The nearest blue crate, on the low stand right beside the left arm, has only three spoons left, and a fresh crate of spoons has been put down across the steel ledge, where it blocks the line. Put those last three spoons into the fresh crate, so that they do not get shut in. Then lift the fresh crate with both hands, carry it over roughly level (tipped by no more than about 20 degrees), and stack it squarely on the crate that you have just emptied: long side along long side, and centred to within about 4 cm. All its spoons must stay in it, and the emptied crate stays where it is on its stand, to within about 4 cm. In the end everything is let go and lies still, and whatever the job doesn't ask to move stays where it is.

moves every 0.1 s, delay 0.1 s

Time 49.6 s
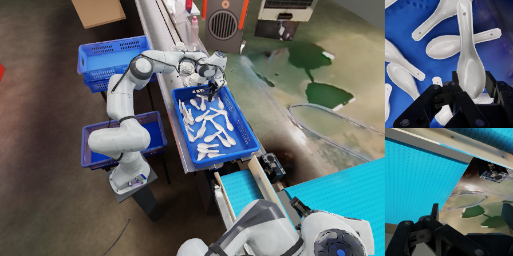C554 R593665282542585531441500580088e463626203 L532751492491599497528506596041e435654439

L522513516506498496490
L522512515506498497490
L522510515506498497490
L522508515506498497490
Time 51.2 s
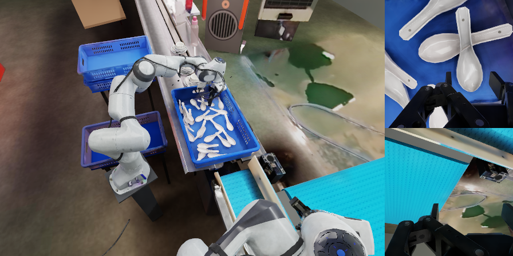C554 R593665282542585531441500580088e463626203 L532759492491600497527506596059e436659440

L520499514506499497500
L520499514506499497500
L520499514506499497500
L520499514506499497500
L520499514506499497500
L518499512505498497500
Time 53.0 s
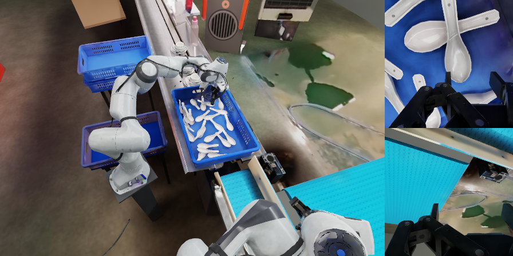C554 R593665282542585531441500580088e463626203 L537759495493600502527500596059e439660440

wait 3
L500486500
L500473500
L495452499
L488436497
L475424495500502502500
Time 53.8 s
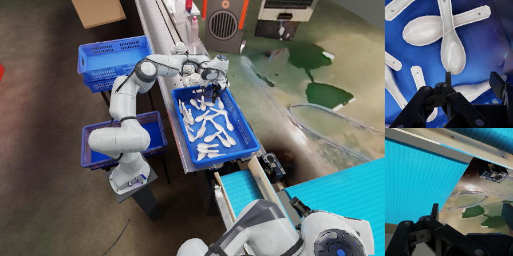C554 R593665282542585531441500580088e463626203 L539751497496600502526499597059e438657439

L464418492499503503500
L467440487498504503500
L453450482498505503500
L443457477497506503500
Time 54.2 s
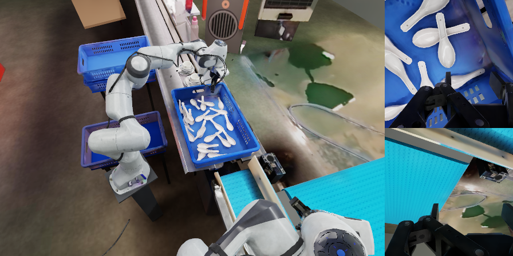C554 R593665282542585531441500580088e463626203 L534731500497600504525496597059e432650438

L436468474496506503500
L432477474496506503500
L433486473496506504500
L448494473497505504500
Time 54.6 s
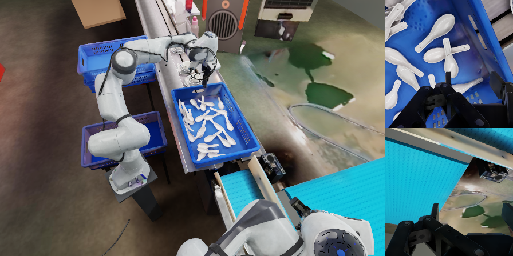C554 R593665282542585531441500580088e463626203 L520721500498600504527496596059e419642435

L452499472497505503500
L453502472497505503500e461480480
L449503472497506502500
L455503475497505502500
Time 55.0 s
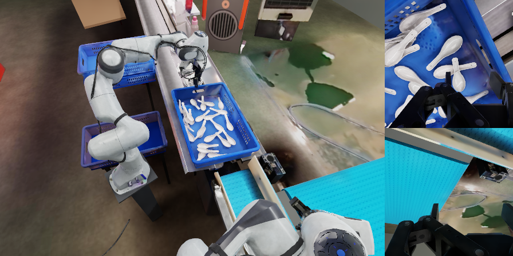C554 R593665282542585531441500580088e463626203 L507720497497600504529497596059e407638432

L452503477497505502500
L450504477498505503500
L447504476498505503500
L455505476498505503500
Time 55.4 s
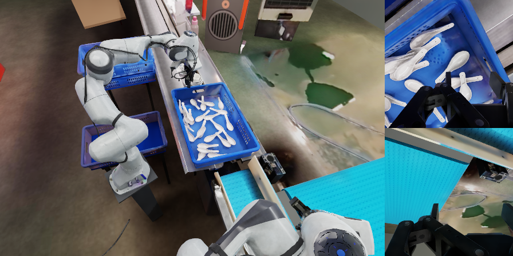C554 R593665282542585531441500580088e463626203 L493719496499600503530498595059e395637427

L453506476498505503500
L452507475498505503500
L448508474498506504500
L456508476498505504500
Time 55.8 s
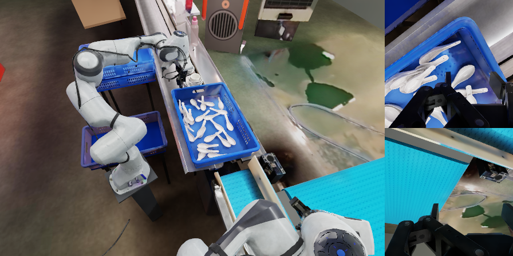C554 R593665282542585531441500580088e463626203 L481719495499600503532498595059e386636421

L454511475498505504500
L453513474498505503500
L450515473498506503500
L458515475498505503500
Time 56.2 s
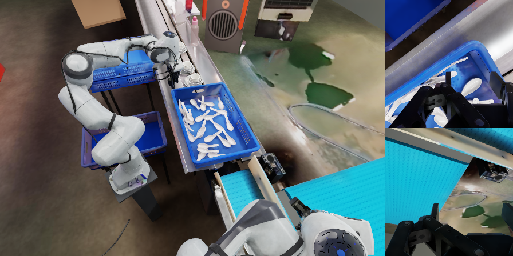C554 R593665282542585531441500580088e463626203 L468719493500600502533498594059e377635415

L457517474499505503500
L457520473499506503500
L455522471498506503500
L463521472497506502500
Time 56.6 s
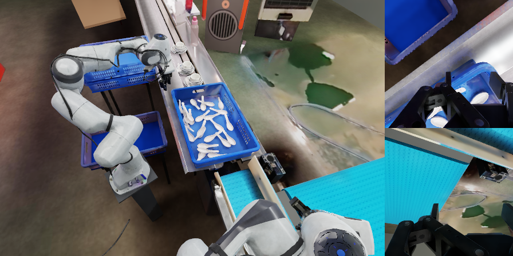C554 R593665282542585531441500580088e463626203 L457721491499600503534497594059e371635408

L463523471497505501500
L464525470497506501500
L461528468497506500500
L470525469497506500500
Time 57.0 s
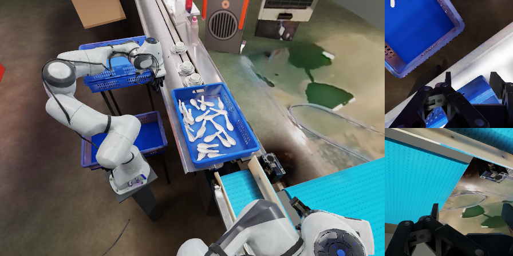C554 R593665282542585531441500580088e463626203 L443725488496600504536498593059e364635400

L471528468497505499500
L471531467496505498500
L469535465496506498500
L476533467496506497500
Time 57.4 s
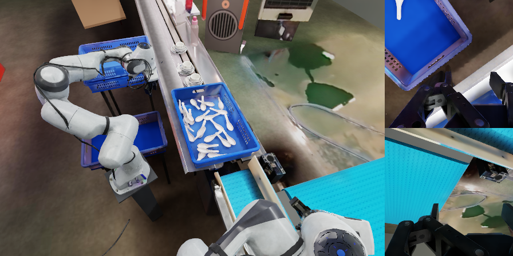C554 R593665282542585531441500580088e463626203 L432730485495600505537498593059e360636393

L477535466496505496500
L477537465496505496500
L475541463495506497500
L481536465495505497500
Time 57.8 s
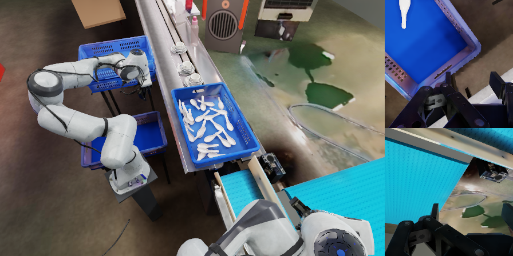C554 R593665282542585531441500580088e463626203 L422737482495600505539497592059e355638387

L483537464495505496500
L483539464496505497500
L480542462496506497500
L486537464496505496500
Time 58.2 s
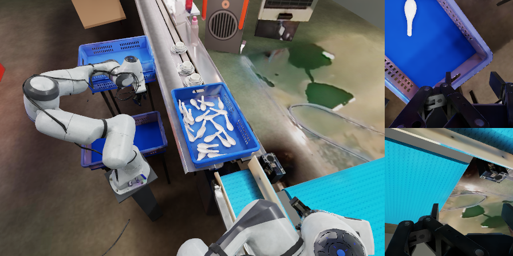C554 R593665282542585531441500580088e463626203 L413746477495600504540498591059e352641381

L486538463496505496500
L485539463496505496500
L483543461496505496500
L489537464496505496500
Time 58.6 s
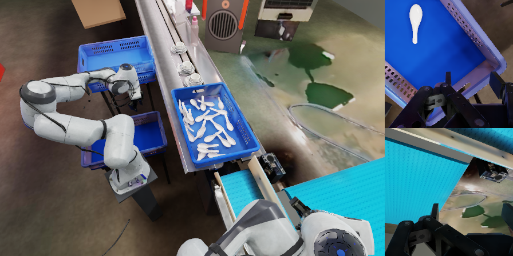C554 R593665282542585531441500580088e463626203 L406755473496600504542498591059e349644377

L489537463496504496500
L488538463496504496500
L485541462496505496500
L490536464495504496500
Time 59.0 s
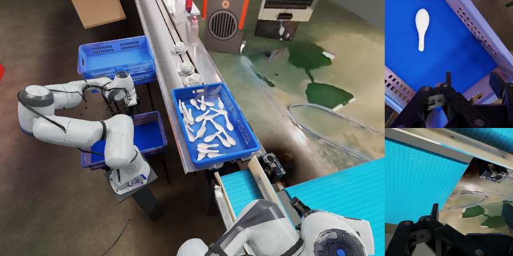C554 R593665282542585531441500580088e463626203 L400763469496600504544498590059e348646373

L490536464496504496500
L488537464496504496500
L485540463496504496500
L489534466496504495500
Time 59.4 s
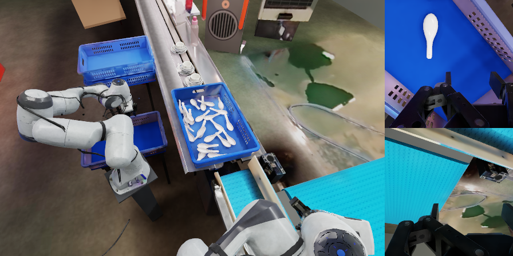C554 R593665282542585531441500580088e463626203 L392774463496600503546499589059e346650370

L488535467496504495500
L486536469497504496500
L482540468497503496500
L489533472497503496500
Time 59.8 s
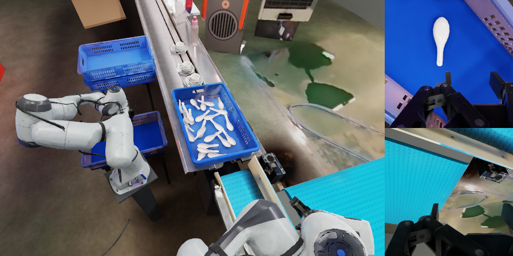C554 R593665282542585531441500580088e463626203 L385782458496600503548499588059e344653366

L491536474497503495500
L494537477497503496500
L494538478497502496500
L499530480497502496500
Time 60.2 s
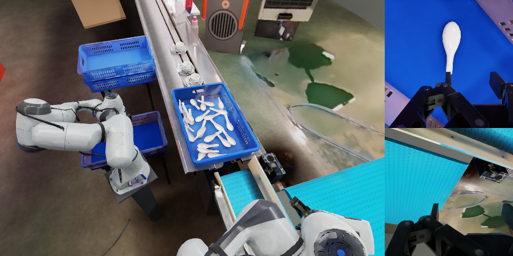C554 R593665282542585531441500580088e463626203 L380791454497600503548499587059e343658364

L503528483497502496500
L504526485497502497500
L504525486497502498500
L504524486497502498500
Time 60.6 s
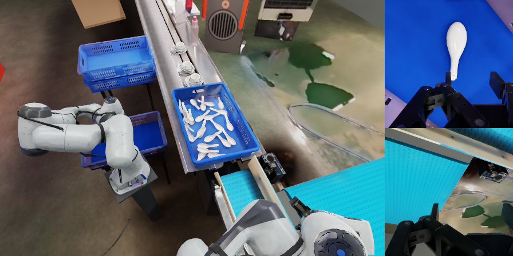C554 R593665282542585531441500580088e463626203 L379797453499600503548498587059e341663364

L504521486497502498500
L505520487497502498500
L505518487497501498500
L505518486497501498500
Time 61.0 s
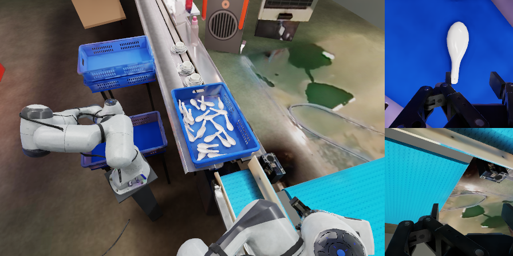C554 R593665282542585531441500580088e463626203 L379800453499600503549498587059e341665365

L505518486497501499500
L504515486496501499500
L505512486496501499500
L504510487497501499500
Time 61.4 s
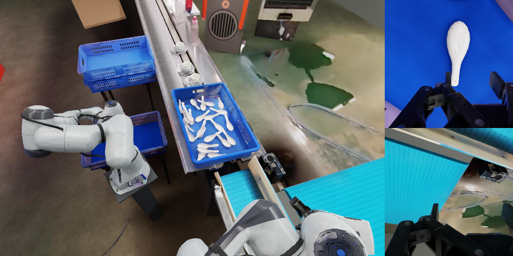C554 R593665282542585531441500580088e463626203 L379803453499600503549497587059e341667365

L504509486497501499500
L503508485497501499500
L504508485496500499500
L504508485496500499500
L504508485496500499500
L504508485496500499500
L504508485496500498500
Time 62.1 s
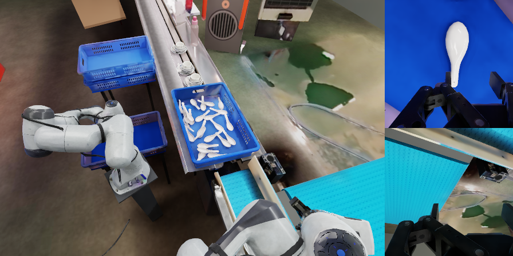C554 R593665282542585531441500580088e463626203 L380804453499600503550498587059e341668366

L504506486497500499500
L503504490
L503502493
L502501493
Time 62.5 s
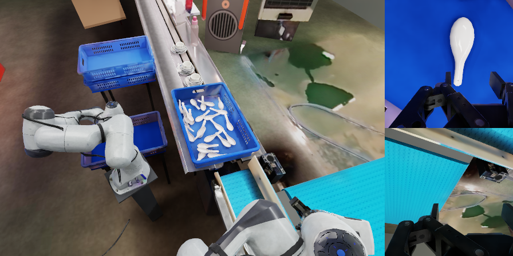C554 R593665282542585531441500580088e463626203 L380805451500600502549499587059e340668366

L502501493
L502501493
L502501494
L502501494
L502500494
L502500494
L502500495
L502500495
L502500495
L502500495
L502500495
L502500495
L502499495
L502499496
L501499497
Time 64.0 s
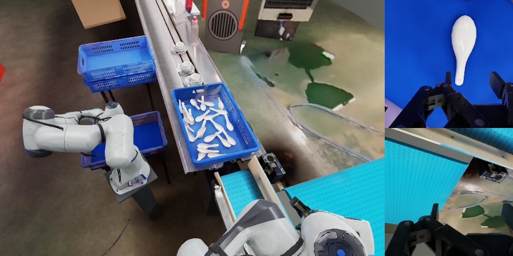C554 R593665282542585531441500580088e463626203 L380806450500600501549499587059e340669366

L501499497
L500499497
L500501497499501500500
L499504496499502500500
L499505496
L498507497499503500500
L498509499500504500500
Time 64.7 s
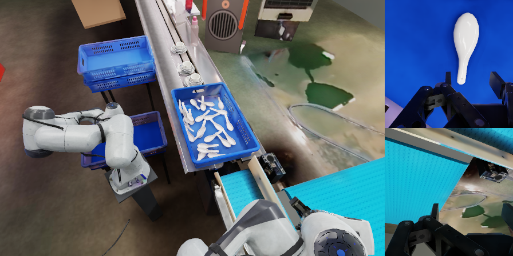C554 R593665282542585531441500580088e463626203 L380807449500600500550500587059e340669366

L497508500500503500500
L496510502500503500500
L495511503501503500500
L494510504501503500500
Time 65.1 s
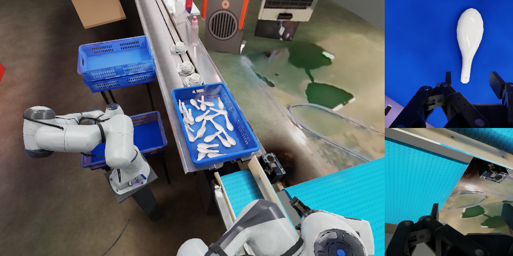C554 R593665282542585531441500580088e463626203 L381808447501600499552501586059e340670366

L495511504501503500500
L495512505501504500500
L495511506502503501500
L495511506502503501500
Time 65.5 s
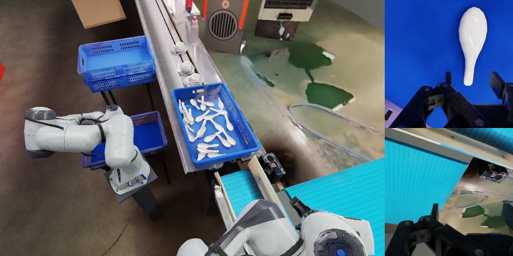C554 R593665282542585531441500580088e463626203 L380811447501600498553501585059e340671366

L496511506
L495510506
L495510506
L495511507
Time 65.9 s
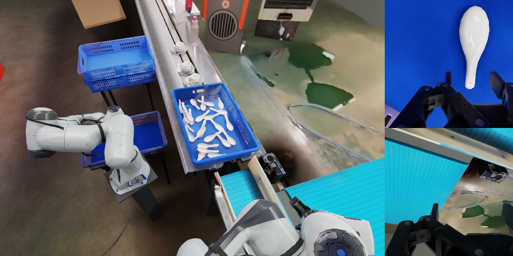C554 R593665282542585531441500580088e463626203 L380813446500600498555502584059e340673367

L495510507
L496511507
L496512507
L496511507
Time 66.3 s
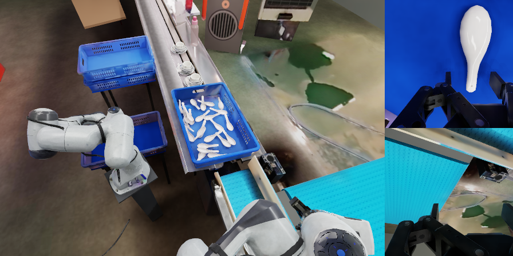C554 R593665282542585531441500580088e463626203 L380816446500600498555502584059e340675368

L495511507
L495511507
L495510507
L495510506
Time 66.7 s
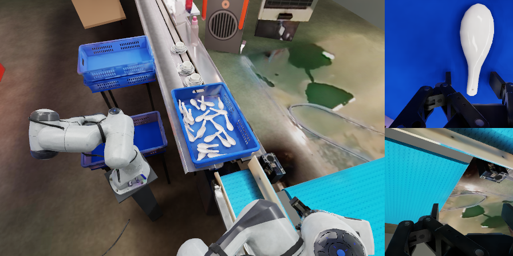C554 R593665282542585531441500580088e463626203 L380818447500600498555502583059e340677368

L495512506
L495513506
L500500500500500500500
hold
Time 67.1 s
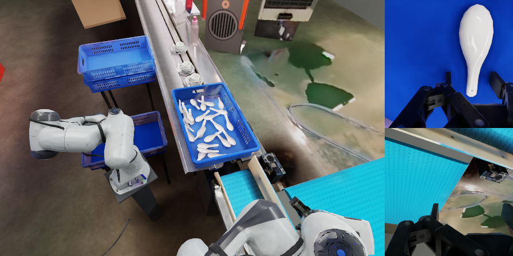C554 R593665282542585531441500580088e463626203 L380818447500600498555501583059e340677368

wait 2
L500499500500500500460
L500498500500500500460
L500498500500500500460
L497500495498500501460
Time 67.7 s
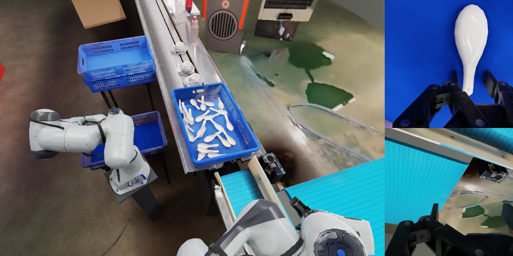C554 R593665282542585531441500580088e463626203 L381817448501600500556499583035e340677368

L495502493498499501474
L494502492498499501482
L493502492498499501487
L493502492498499501487
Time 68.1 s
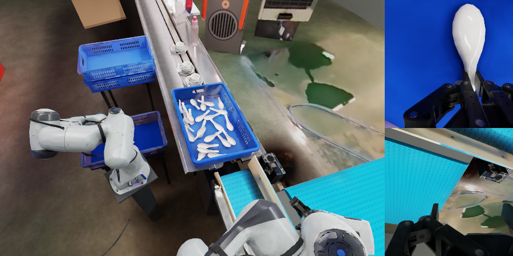C554 R593665282542585531441500580088e463626203 L382817449502600500556499583013e340676369

L493502492498499501487
L493502492
L493489492
L493475492
L494451493
L494428494
L502413494498502503490
L500431489498503504490
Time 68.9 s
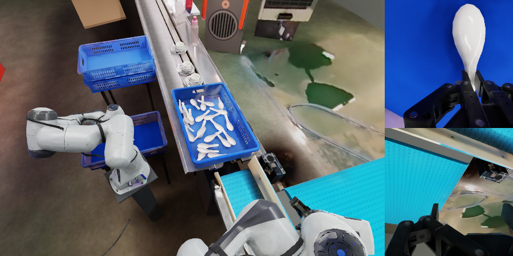C554 R593665282542585531441500580088e463626203 L383808451504600501554497584013e340671367

L509433486497504504490e514438488
L524437488496504503490
L537434493497505502490
L545432496498506502490
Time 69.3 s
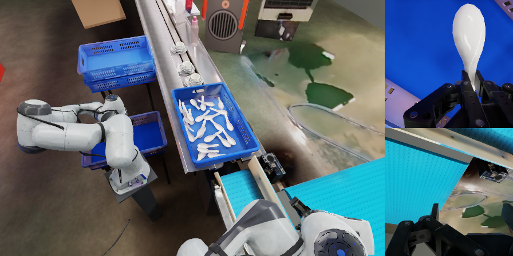C554 R593665282542585531441500580088e463626203 L388789452503600500556498583013e343657365

L547433496498506503490
L546435495498505504490
L545436495498504504490
L544438495498503504490
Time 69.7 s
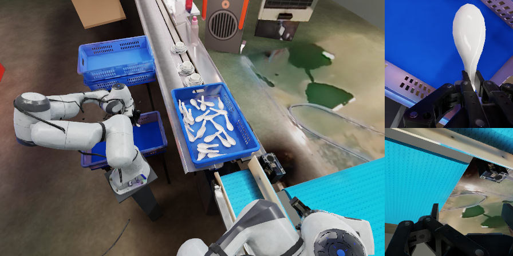C554 R593665282542585531441500580088e463626203 L404770455504600500562498579013e346648366

L544439496498503504490
L545442497498503504490
L547443499498503504490
L551447501498504504490
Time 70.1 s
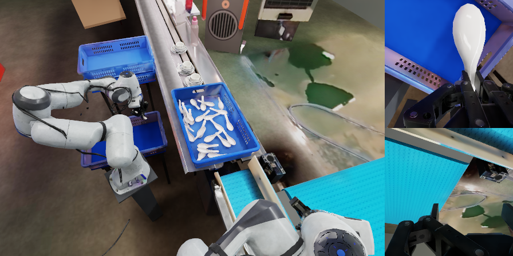C554 R593665282542585531441500580088e463626203 L421749456503600500566498575013e351640370

L556450504498504504490
L560454506499504504490
L562456510499504504490
L557463511499503504490
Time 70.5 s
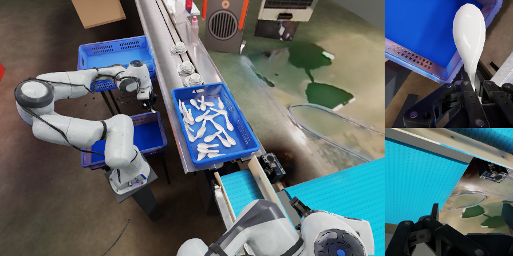C554 R593665282542585531441500580088e463626203 L439735457503600499570498571013e354636377

L551470511499502504490
L545475511499501504490
L532482508499500503490
L532483508499500503490
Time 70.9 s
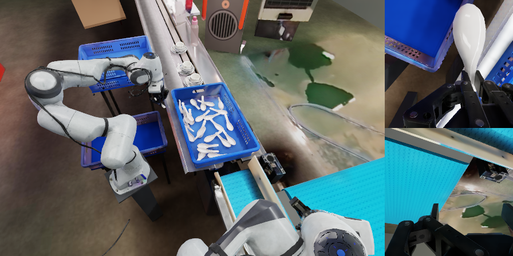C554 R593665282542585531441500580088e463626203 L454727460502600499573499568013e360633389

L535483508499501503490
L541482508499501503490
L535485507499500503490
L538487508499500504490
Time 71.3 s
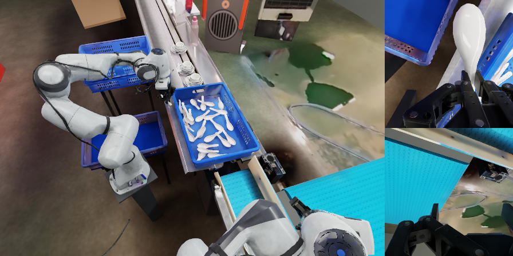C554 R593665282542585531441500580088e463626203 L463724462503600499575499567013e365631396

L540490508499500504490
L544490509499501503490
L537491508500500503490
L539492509500500503490e543481520
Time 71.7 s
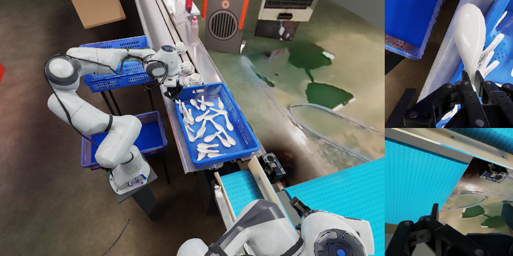C554 R593665282542585531441500580088e463626203 L474722464502600498576500565013e373628404

L541494510500500503490
L546494511500501503490
L539494510
L542498510
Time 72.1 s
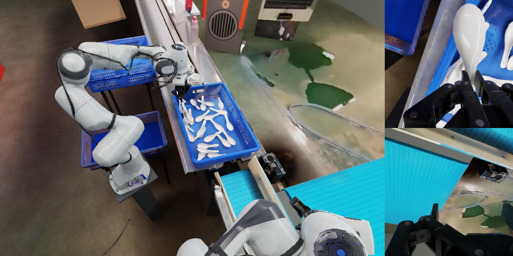C554 R593665282542585531441500580088e463626203 L487722466500600497578502562013e384627412

L543502510501500501490
L546505511
L546513510
L544520510501499500490
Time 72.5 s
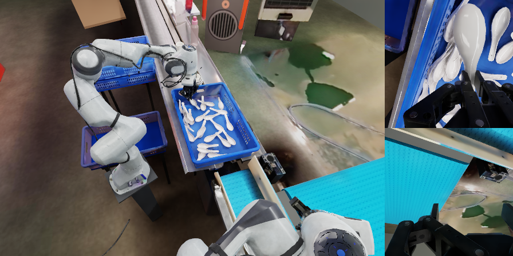C554 R593665282542585531441500580088e463626203 L498726467499600497580503561013e394627419

L541524510
L533530510
L526534511503499500490
L522537511504499499490
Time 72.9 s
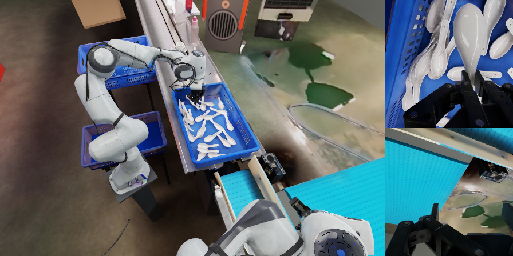C554 R593665282542585531441500580088e463626203 L506735468498600495580505560013e403630425

L518525509503499498490
L518526507502499497490
L518526507502499497490
L518528508502499496490
